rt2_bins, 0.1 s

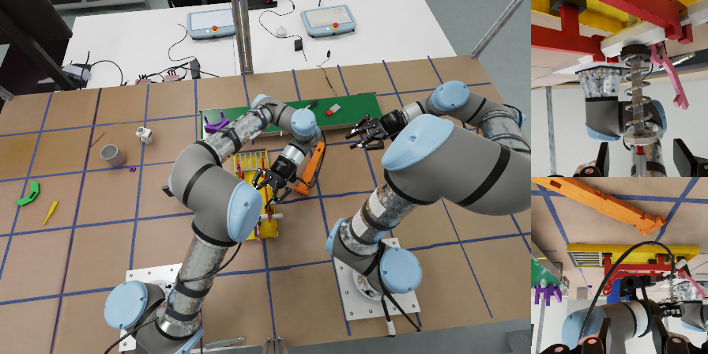R 434 -348 216, -12 90 -43, -99 -13 1, 38. L 268 -7 166, -72 67 -21, -69 -73 4, 57. Camera -36 -11 1019, 42 -3 -91, -11 -99 -2

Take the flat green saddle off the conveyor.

0 128 128 128 128 128 128 145 129 127 128 128 128 128 87
